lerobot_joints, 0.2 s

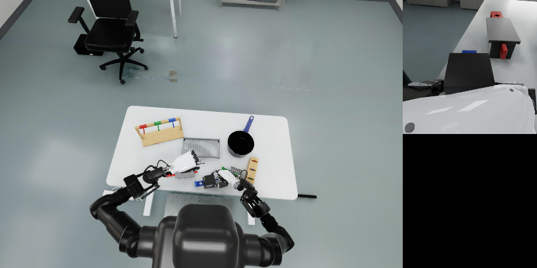R joints 6 -22 56 98 -97 18 -12, 319 -61 -6, -23 89 -40, 97 25 0, 59, tips -52 97 196, -54 188 184, -63 128 153, -84 130 144, -104 131 134. L joints -31 39 -39 -108 123 15 -12, 345 14 197, -5 -80 -60, 37 -57 73, 34, tips 39 123 192, 44 184 194, 56 130 159, 76 134 150, 96 137 141. Camera 67 10 1147, 43 2 -90, 7 -100 2
{"right_j1.pos": 6.3, "right_j2.pos": -21.5, "right_j3.pos": 56.1, "right_j4.pos": 97.7, "right_j5.pos": -96.9, "right_j6.pos": 17.9, "right_j7.pos": -11.6, "right_grip.pos": 60, "right_thumb_x.pos": -52.3, "right_thumb_y.pos": 96.9, "right_thumb_z.pos": 196.2, "right_index_x.pos": -53.5, "right_index_y.pos": 187.9, "right_index_z.pos": 183.6, "right_middle_x.pos": -63.5, "right_middle_y.pos": 128.2, "right_middle_z.pos": 152.5, "right_ring_x.pos": -83.9, "right_ring_y.pos": 130.4, "right_ring_z.pos": 144.1, "right_little_x.pos": -103.5, "right_little_y.pos": 130.9, "right_little_z.pos": 133.8, "left_j1.pos": -31.2, "left_j2.pos": 39.0, "left_j3.pos": -39.1, "left_j4.pos": -107.5, "left_j5.pos": 123.3, "left_j6.pos": 14.9, "left_j7.pos": -11.9, "left_grip.pos": 37, "left_thumb_x.pos": 38.5, "left_thumb_y.pos": 122.8, "left_thumb_z.pos": 192.4, "left_index_x.pos": 43.6, "left_index_y.pos": 183.9, "left_index_z.pos": 194.3, "left_middle_x.pos": 55.6, "left_middle_y.pos": 130.4, "left_middle_z.pos": 158.9, "left_ring_x.pos": 75.6, "left_ring_y.pos": 134.4, "left_ring_z.pos": 150.0, "left_little_x.pos": 95.5, "left_little_y.pos": 137.3, "left_little_z.pos": 140.7}

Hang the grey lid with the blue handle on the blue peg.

{"right_j1.pos": 6.3, "right_j2.pos": -21.5, "right_j3.pos": 56.0, "right_j4.pos": 97.6, "right_j5.pos": -96.8, "right_j6.pos": 18.1, "right_j7.pos": -12.0, "right_grip.pos": 14, "right_thumb_x.pos": -52.2, "right_thumb_y.pos": 96.7, "right_thumb_z.pos": 196.2, "right_index_x.pos": -53.6, "right_index_y.pos": 187.7, "right_index_z.pos": 183.7, "right_middle_x.pos": -63.5, "right_middle_y.pos": 128.2, "right_middle_z.pos": 152.5, "right_ring_x.pos": -83.9, "right_ring_y.pos": 130.4, "right_ring_z.pos": 144.1, "right_little_x.pos": -103.5, "right_little_y.pos": 130.9, "right_little_z.pos": 133.8, "left_j1.pos": -42.0, "left_j2.pos": 42.1, "left_j3.pos": -29.5, "left_j4.pos": -112.3, "left_j5.pos": 121.3, "left_j6.pos": 9.0, "left_j7.pos": -8.4, "left_grip.pos": 34, "left_thumb_x.pos": 38.5, "left_thumb_y.pos": 122.7, "left_thumb_z.pos": 192.4, "left_index_x.pos": 43.6, "left_index_y.pos": 183.9, "left_index_z.pos": 194.3, "left_middle_x.pos": 55.6, "left_middle_y.pos": 130.4, "left_middle_z.pos": 158.9, "left_ring_x.pos": 75.6, "left_ring_y.pos": 134.4, "left_ring_z.pos": 150.0, "left_little_x.pos": 95.5, "left_little_y.pos": 137.3, "left_little_z.pos": 140.7}
